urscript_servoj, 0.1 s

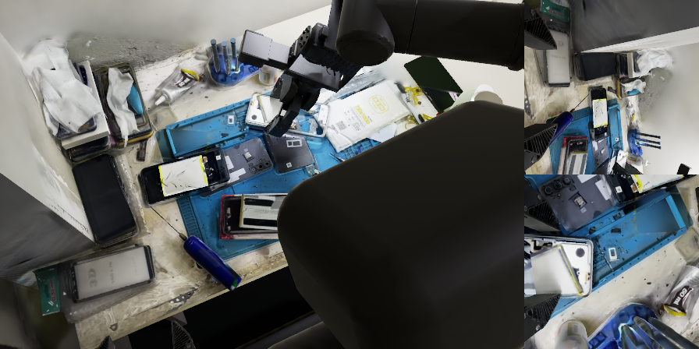R joints -60 -38 75 -95 -59 64 5, 475 -94 30, 18 30 -94, 84 -54 -1, 73. L joints 93 6 11 -150 7 -7 -9, 163 236 170, 85 -14 -50, -17 -99 0, 85. Camera 64 102 862, 33 -14 -93, -39 -92 0
servoj([-1.0477, -0.6633, 1.3033, -1.6513, -1.0336, 1.1163, 0.0903]) # right
rq_move(82) # right
servoj([1.6182, 0.0971, 0.1980, -2.6158, 0.1173, -0.1198, -0.1600]) # left
rq_move(54) # left

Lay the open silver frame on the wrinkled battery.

servoj([-1.0743, -0.6830, 1.2681, -1.6956, -1.0723, 1.1635, 0.0660]) # right
rq_move(128) # right
